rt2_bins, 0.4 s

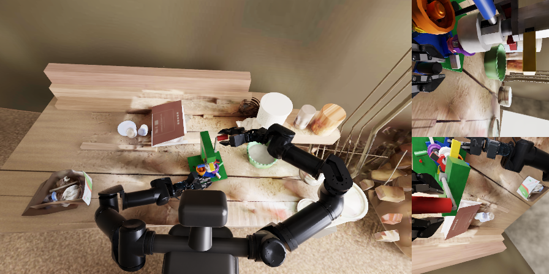R 506 -82 363, 29 75 -59, 73 22 64, 40. L 397 -29 57, 44 -82 -38, -88 -47 0, 22. Camera -110 -7 1276, 56 0 -83, 4 -100 2

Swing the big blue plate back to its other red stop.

0 128 128 128 128 128 128 159 127 143 128 127 129 102 229
